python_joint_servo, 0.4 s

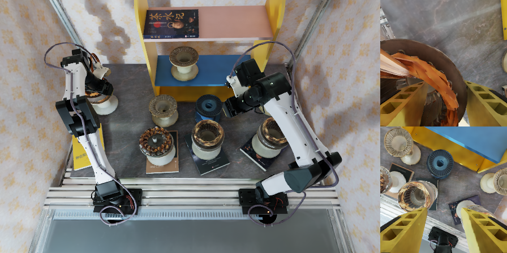R joints 26 82 97 -82 1 0, 272 -174 282, 35 16 -92, 43 -90 0, 56. L joints 21 131 126 -74 11 33, 473 418 125, 23 -12 -97, -29 -95 5, 55. Camera -177 -13 949, 48 1 -87, 0 -100 -1
right.servo_j([0.449, 1.437, 1.700, -1.430, 0.019, 0.003])
right.gripper.move(0.056)
left.servo_j([0.358, 2.280, 2.192, -1.291, 0.193, 0.581])
left.gripper.move(0.055)

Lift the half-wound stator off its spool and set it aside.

left.servo_j([0.340, 2.236, 2.138, -1.227, 0.181, 0.558])
left.gripper.move(0.054)
